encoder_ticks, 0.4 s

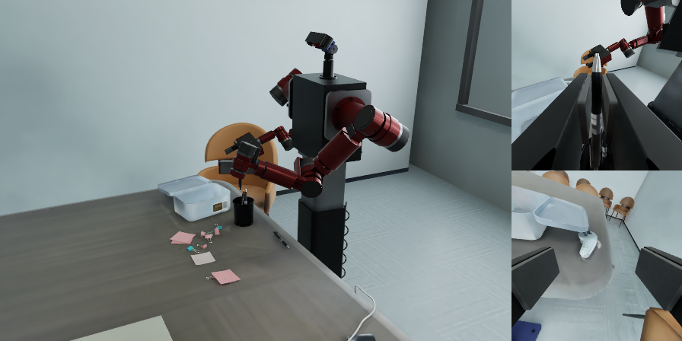R joints 51 -93 77 117 -50 -16 -155, 284 -429 139, 92 0 -38, 11 -96 27, 78. L joints -121 -115 99 -78 -64 99 68, 380 12 258, -34 -92 -20, -94 35 0, 9. Camera 939 1740 890, -32 -88 -34, -94 34 0
2628,993,2922,3381,1481,1872,288,78,667,736,3179,1166,1322,3177,2826,9

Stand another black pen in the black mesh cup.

2628,993,2922,3381,1481,1872,288,78,683,752,3189,1199,1316,3157,2869,0
